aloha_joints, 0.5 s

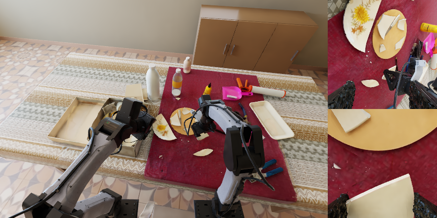R joints 7 106 79 -59 0 -19, 352 -188 69, 7 1 -100, 42 -91 2, 66. L joints -24 68 66 -46 10 -80, 293 72 235, 54 -42 -73, 58 -45 68, 56. Camera -90 16 820, 63 0 -78, 1 -100 1
[-0.412, 1.190, 1.159, -0.799, 0.167, -1.393, 0.59, 0.116, 1.850, 1.376, -1.027, -0.004, -0.325, 0.70]

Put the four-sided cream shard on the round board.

[-0.412, 1.190, 1.159, -0.799, 0.167, -1.393, 0.60, 0.095, 1.975, 1.600, -1.114, -0.001, 0.134, 0.27]
